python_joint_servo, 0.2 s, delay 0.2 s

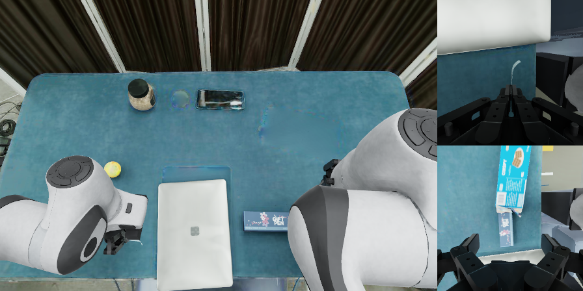R joints 0 -40 0 -154 -1 112 46, 323 -258 299, -4 -1 -100, -100 2 4, 85. L joints -14 -24 4 -168 0 131 35, 262 198 134, -22 2 -97, -97 0 22, 2. Camera 211 -55 876, 38 3 -92, 5 -100 -2
right.servo_j([-0.006, -0.692, -0.006, -2.684, -0.018, 1.951, 0.797])
right.gripper.move(0.085)
left.servo_j([-0.236, -0.419, 0.064, -2.936, 0.002, 2.290, 0.603])
left.gripper.move(0.002)

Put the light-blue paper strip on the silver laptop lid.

left.servo_j([-0.370, -0.127, -0.020, -2.757, -0.166, 2.319, 0.531])
left.gripper.move(0.000)
